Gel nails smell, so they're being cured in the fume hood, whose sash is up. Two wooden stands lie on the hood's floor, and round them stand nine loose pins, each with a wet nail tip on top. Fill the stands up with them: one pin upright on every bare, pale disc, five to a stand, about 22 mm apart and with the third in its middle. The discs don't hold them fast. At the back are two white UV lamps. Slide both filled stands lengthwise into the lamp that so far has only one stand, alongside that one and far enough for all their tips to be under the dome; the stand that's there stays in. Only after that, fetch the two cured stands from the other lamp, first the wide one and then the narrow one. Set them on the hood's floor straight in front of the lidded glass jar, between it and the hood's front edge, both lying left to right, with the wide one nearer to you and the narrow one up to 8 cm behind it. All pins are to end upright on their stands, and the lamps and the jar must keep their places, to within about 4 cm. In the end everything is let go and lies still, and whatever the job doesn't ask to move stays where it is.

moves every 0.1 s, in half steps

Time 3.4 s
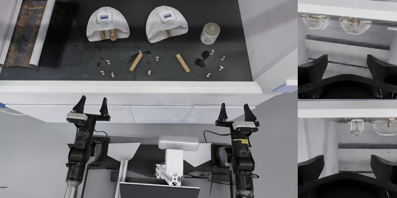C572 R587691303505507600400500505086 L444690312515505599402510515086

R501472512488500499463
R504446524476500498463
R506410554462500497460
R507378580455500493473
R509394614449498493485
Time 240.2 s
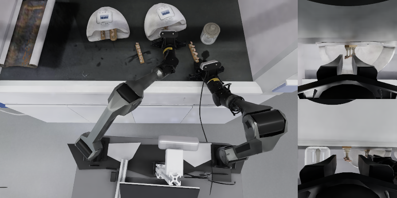C572 R560708362477536590403500475040 L525706400503533594400500503020

L477470419496502500506
L460466412488506501506
L428466415480508503505
L409470422472510504500
L389484427466510506500
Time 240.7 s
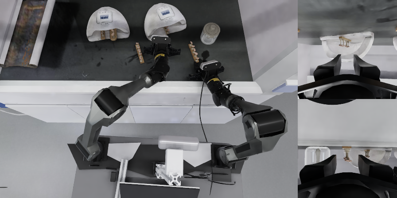C572 R560708362477536590403500475040 L514696383510543590401501511027

L375494434464510508500
R497506512 L394508447468506506500
R494512524 L419518455472504506500
R494520528 L439526462476504504500
R494528526 L447530463476504504500
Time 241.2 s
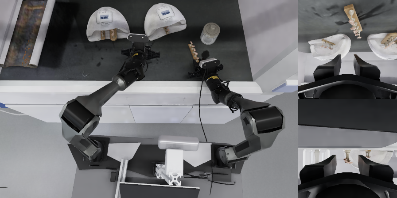C572 R560709365477536590403500475040 L492690373509556582401499512027

R493528520 L423534451470500502506
R495522516 L396536439466496502506
R495512510 L375540430462494502506
R496506506 L369542428460492503500
R496502504 L375544428460492501500
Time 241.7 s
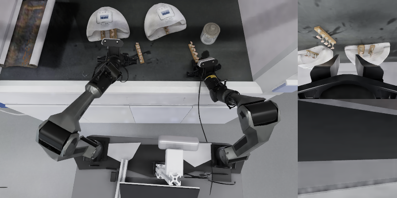C572 R559713367477537590403500475040 L465689359503571570400498506035

R496500502 L381544432462492499500
L402542444466494498505
L421540457470496496505
L454538477478498495500
L477538489484500493500
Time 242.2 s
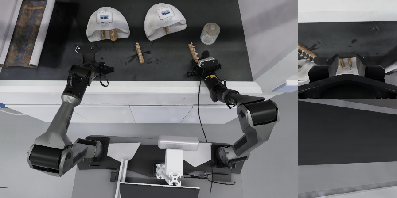C572 R559713368477536590403500475040 L444690346497582557400496501039

L498536504489500493500
L511536513491500491500
L517536517493500490500
L519534519495500490500
L519534519495498490500
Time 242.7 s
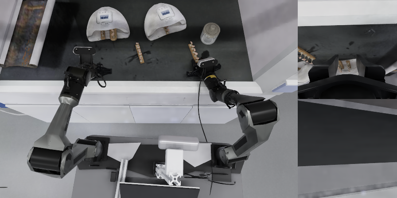C572 R559713368477536590403500475040 L442690345498583555400496502039

L517534519495498490500
L515532519495498492500
L511524515496498494500
L507514510
L504504504
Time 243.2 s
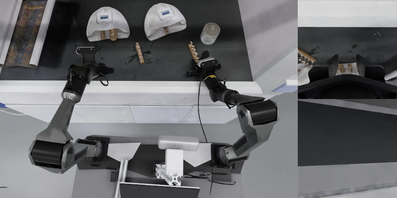C572 R559713368477536590403500475040 L444694347500585553400499501039

hold
hold
hold
R500502500500500500479
R500502500500500500479
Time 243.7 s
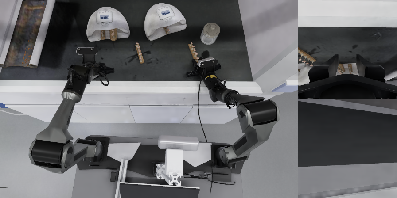C572 R559713368477536590403500475031 L444694347500585553400500501039

R500502500500500500488
hold
R500500500500500500489
R500500500500500500489
R500500500500500500491
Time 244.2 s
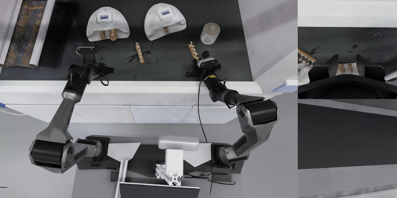C572 R559713368477536590403500475018 L444694347500585553400500501039

R500502500500500500491
R500500500500500500491
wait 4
R498482500
R496464502
R481460515500498500490
R466460530502496502490
R451470545502492502490
R443482554500492502490
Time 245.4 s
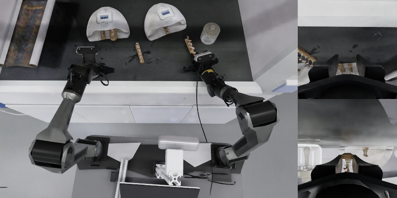C572 R553707373474534590404501472018 L444694347500585553400500501039

R442496556498492500490
R441500554498492500490
R453498543498492500490
R464498532
R481494517
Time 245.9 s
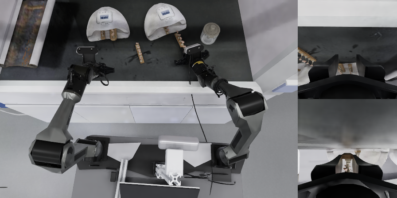C572 R543709382470536588406501467018 L444694347500585553400500501039

R490490507
R498486502
R500484502
R500484502
R500484502
R498484502
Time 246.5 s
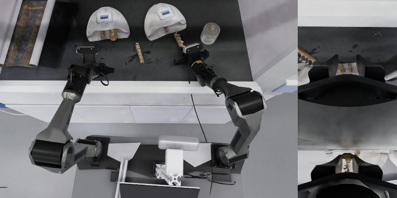C572 R543710383470537588406501467018 L444694347500585553400500501039

R498486502
R500488500
R500490500
R500494500
hold
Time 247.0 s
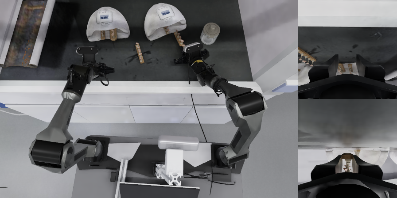C572 R543708383470536588406500467018 L444694347500585553400500501039

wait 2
R495498512
R492494525502500502490
R488498535
R488508537500500500490
R488516537
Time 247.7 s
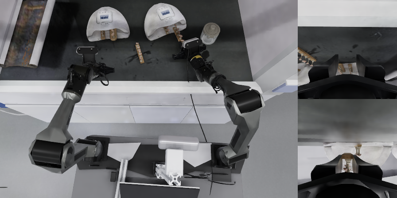C572 R541706389469533589406500467018 L444694347500585553400500501039

R486516537498500500490
R486514537
R486512537
R486510537
R486508537
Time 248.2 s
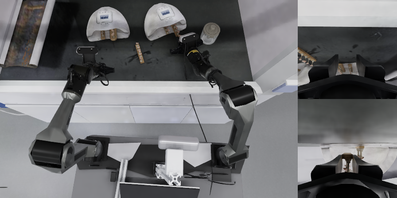C572 R538707397469533589405500467018 L444694347500585553400500501039

R486508535
R486508535
R486506533
R486504531
R486502531
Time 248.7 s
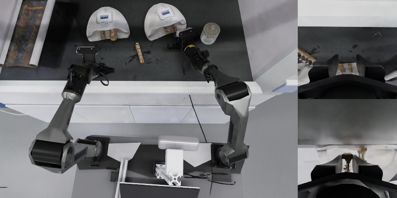C572 R535708404469534589405500467018 L444694347500585553400500501039

R488500531
R488500531
R488500531
R490500525
R491498521
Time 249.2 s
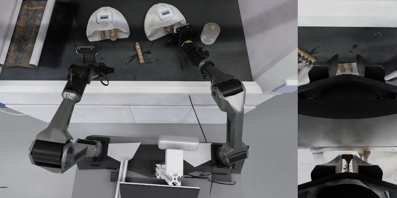C572 R533710410469535589405500467018 L444694347500585553400500501039

R493496516
R493492516
R493490516
R493490516
R493492516
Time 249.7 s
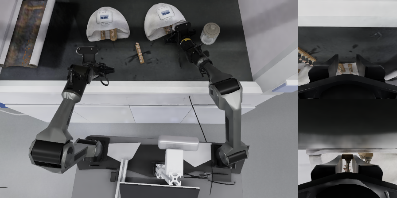C572 R532711414469535589405500467018 L444694347500585553400500501039

R493492516
R495492510
R496490504
R498490500
R498490500
R498490500
R498490500
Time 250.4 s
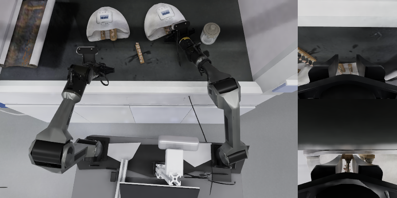C572 R531711416469535589405500467018 L444694347500585553400500501039

R498490500
R500490500
R500492500
R500492500
R500492500
R500492500
R500494500
R500494500
R500494500
R500494500
hold
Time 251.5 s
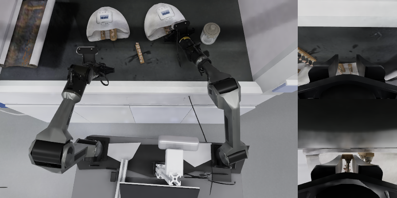C572 R531710415469535589406500467018 L444694347500585553400500501039

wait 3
R500504500
R500506500
R500506500
R500508500
R500508500
R500510500
R500508500
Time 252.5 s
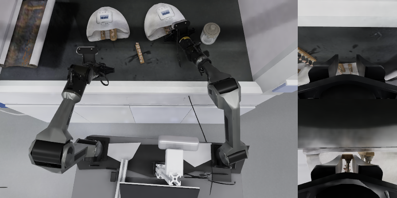C572 R531710416469535589405499468018 L444694347500585553400500501039

R500508500
R500508500502498498514
R500510500502498498510
R500508500502498500506
R500512498
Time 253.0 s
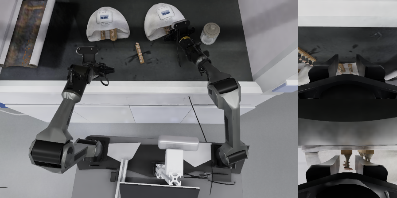C572 R531709416469533589406500467028 L444694347500585553400500501039

R500514498
R500514498
R503508490
R505504484
R509496477
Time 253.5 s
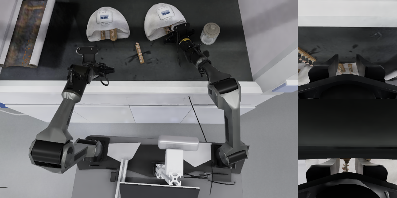C572 R531711414468534589406500466028 L444694347500585553400500501039

R510492475
R514486469
R516482463
R517474451
R516468441
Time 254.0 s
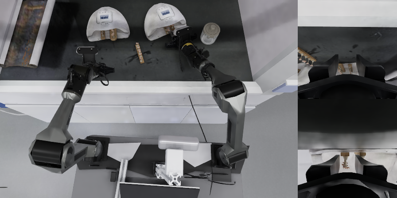C572 R533710406468535588406500466028 L444694347500585553400500501039

R493464426502502500505
R470466416502504500505
R443470402500504500507
R429474392500504500505
R421480391498504500506
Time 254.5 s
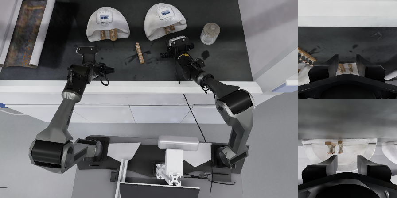C572 R524703386469534589406499467037 L444694347500585553400500501039

R419486395498504498505
R414496405496506498500
R410506412496508496500
R405518420496510496500
R401524426494510496500
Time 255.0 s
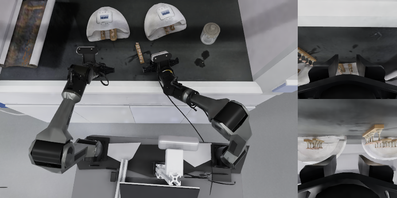C572 R507699368473534590404498472040 L444694347500585553400500501039

R412532448496506496500
R424548465496502494500
R445558490495498492500
R460560505497496492500
R472546508497492492500
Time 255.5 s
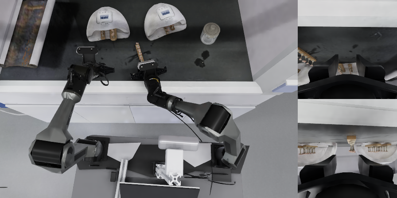C572 R495705362479534592402498479040 L444694347500585553400500501039

R478532503498492494500
R478520499500490494500
R478516499500490494500
R480516499500490494500
R480518499498488494500
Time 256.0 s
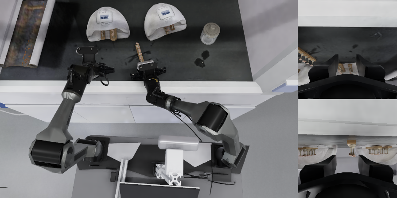C572 R494706362480535592402499479040 L444694347500585553400500501039

R482516497498490496500
R486510497498492498500
R492506499
R496502500
hold
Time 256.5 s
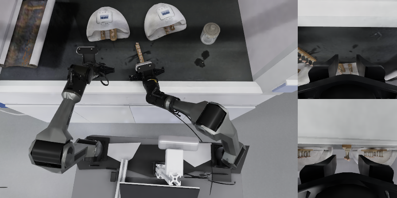C572 R492708362476536590403500474040 L444694347500585553400500501039

hold
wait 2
R499506512
R496510524
R496516530
R498518530
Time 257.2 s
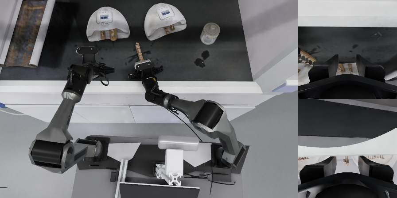C572 R491710365476536590403500475040 L444694347500585553400500501039

R500518524
R499516518
R501508510
R502502506
R502496504
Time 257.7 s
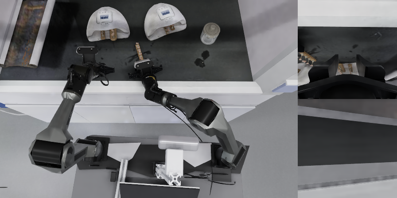C572 R491713367476536590403500474040 L444694347500585553400500501039

R502496504
R504496504
R504496504
R504496502
R502496502
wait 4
R500498500500500500479
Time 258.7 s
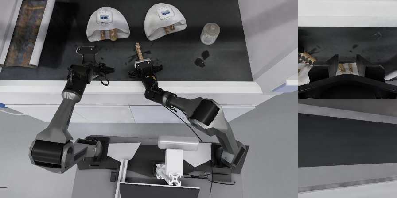C572 R491713368476536590403500475036 L444694347500585553400500501039

R500498500500500500479
R500498500500500500488
hold
hold
hold
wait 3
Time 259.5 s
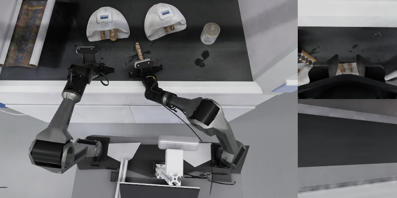C572 R491713368476536590403500475020 L444694347500585553400500501039

R500498500500500500489
R500498500500500500489
R500498500500500500491
R500498500500500500491
R500498500500500500491
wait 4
R502484500
R506468500
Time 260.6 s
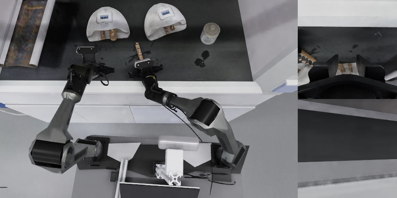C572 R491713368476536590403500475018 L444694347500585553400500501039

R526466502
R546472505502496500490
R571490507
R581504509500492498490
R583510513500492498490
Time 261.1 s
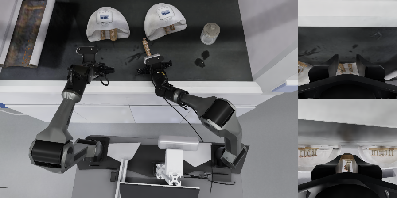C572 R503707369474535590404500472018 L444694347500585553400500501039

R583510515500492498490
R579510519500492500490
R578510523500494500490
R574510527
R572508529502496500490
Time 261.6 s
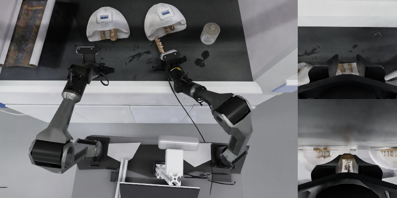C572 R519707374470536588406501467018 L444694347500585553400500501039

R558508524
R543508517
R525506508
R512506505
R506506502
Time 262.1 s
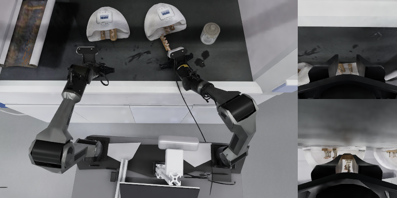C572 R525708377468537587406502465018 L444694347500585553400500501039

R506506502
R506506502
R506506502
R504502504
R504500504
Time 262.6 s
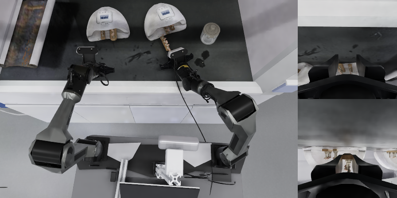C572 R525708376468536588406501465018 L444694347500585553400500501039

R504502504
R502504502
R500506502
R500506500
hold
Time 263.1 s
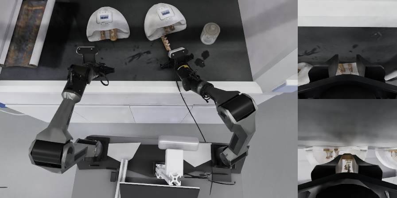C572 R526708377469535588406500467018 L444694347500585553400500501039

hold
hold
R495498512
R492498525
R488496535
R487496539
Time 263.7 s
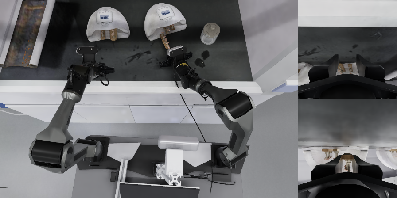C572 R525708380469535588406500467018 L444694347500585553400500501039

R489498539
R487496539
R489494539
R487492539500498500490
R489492539
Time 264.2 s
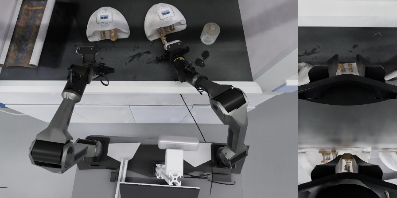C572 R522710388469535588406499467018 L444694347500585553400500501039

R487490539
R487488539
R486486537
R488486535
R488484535
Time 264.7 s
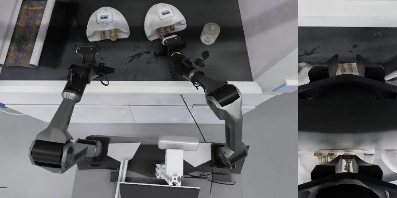C572 R519711396469536588406499467018 L444694347500585553400500501039

R490482533
R490480533
R490480533
R490480531
R492480525
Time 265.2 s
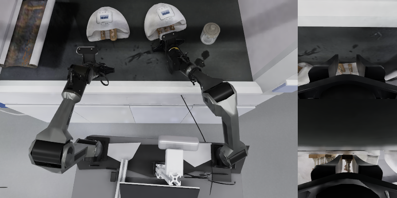C572 R517711402469535588406499467018 L444694347500585553400500501039

R493482518
R493482516
R495482514
R495482514
R495484514
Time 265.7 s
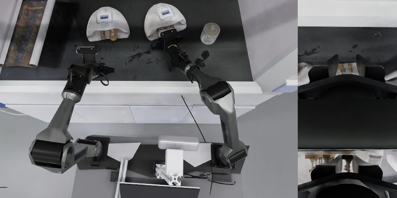C572 R516711406469535588406500467018 L444694347500585553400500501039

R493484514
R493484513
R493484513
R493486513
R494486506
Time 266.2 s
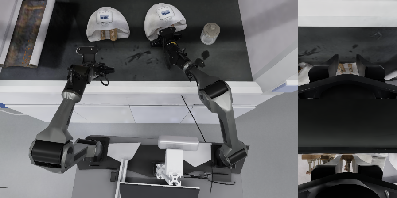C572 R515711409469534589405500468018 L444694347500585553400500501039

R496486500
R496486498
R496486496
R496486496
R496486496
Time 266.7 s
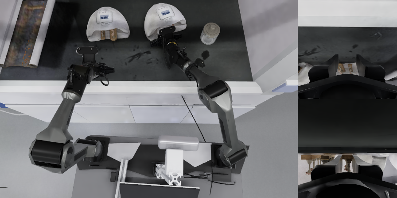C572 R515711410469535589406500467018 L444694347500585553400500501039

R496488496
R498488496
R496488498
R498490498
R498490500
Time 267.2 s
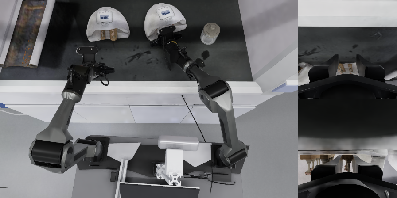C572 R515711409468536588406500466018 L444694347500585553400500501039

R498492500
R498492500
R500492500
R500492500
R500492500
R500496500
hold
